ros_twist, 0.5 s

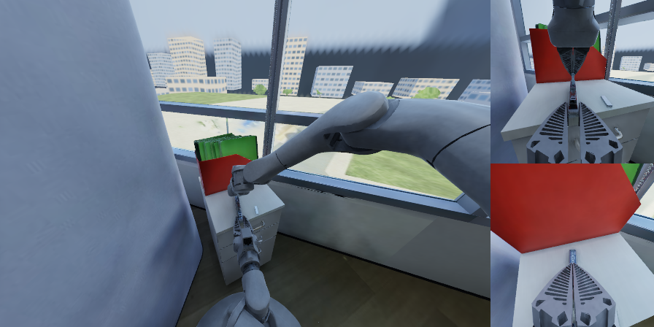R 628 70 71, 60 11 -79, 18 -98 0, 0. L 497 45 13, 96 18 -20, 18 -98 0, 26. Base. Camera 51 25 637, 84 0 -54, 0 -100 1

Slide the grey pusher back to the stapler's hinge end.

right_twist: {linear: {x: -0.015, y: -0.005, z: 0.045}, angular: {x: -0.01, y: 0.01, z: 0.00}}
right_gripper: {position: 0.000}
left_twist: {linear: {x: 0.000, y: 0.000, z: 0.000}, angular: {x: 0.00, y: 0.00, z: 0.00}}
left_gripper: {position: 0.015}
cmd_vel: {linear: {x: 0.000, y: 0.000}, angular: {z: 0.000}}
